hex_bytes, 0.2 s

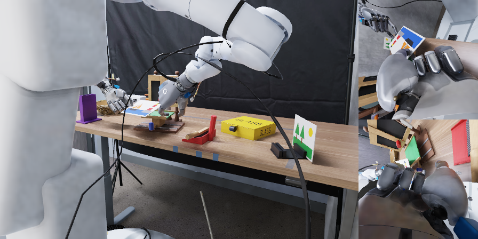R -20 225 1042, 20 64 74, 97 0 -26, 37, tips -49 -142 236, -45 -186 236, -20 -146 137, 1 -147 132, 19 -153 122. L -203 225 1184, 57 7 -82, 19 96 22, 0, tips -28 164 225, -28 171 226, -8 146 136, 12 148 131, 31 154 121. Camera 336, 0 23 97, 100 -1 0

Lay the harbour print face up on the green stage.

80380080380080080091E8008008008008008008008008008008008008008008007BF8597F07D86846DEFFF800800800800800800800800800800800800800800800
